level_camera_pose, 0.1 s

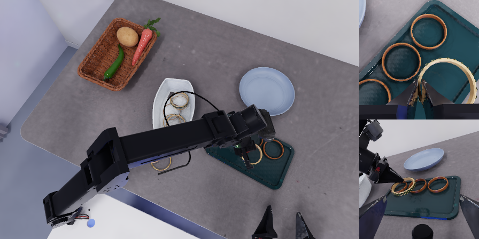R 262 646 -5, 13 18 97, 93 32 -18, 88. L 208 706 197, 52 85 7, 18 -3 -98, 5. Camera 784, 0 93 36, 100 0 0
R565662249513518597593532482088 L552677299552585507518497402005

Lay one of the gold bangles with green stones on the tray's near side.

L559679295552585509519499402000
